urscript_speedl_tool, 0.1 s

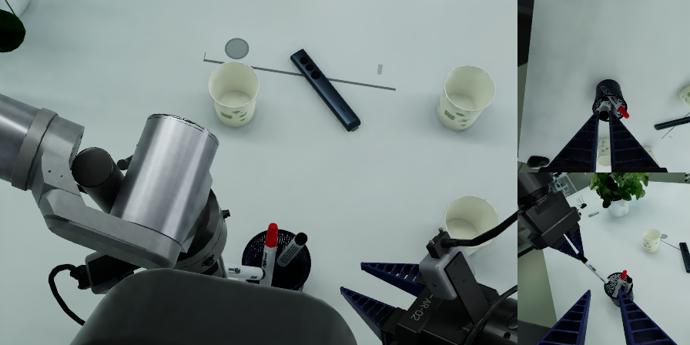R 108 863 201, -76 41 50, 62 25 74, 38. L -61 922 230, 3 100 2, -26 -1 96, 15. Camera 1140, 0 94 35, 100 0 0

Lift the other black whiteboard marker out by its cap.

speedl(in_tool([0.000, 0.000, 0.000, 0.00, 0.00, 0.00]), a=5) # right
rq_move(160) # right
speedl(in_tool([0.021, 0.013, -0.076, 0.26, -0.37, 0.00]), a=5) # left
rq_move(255) # left
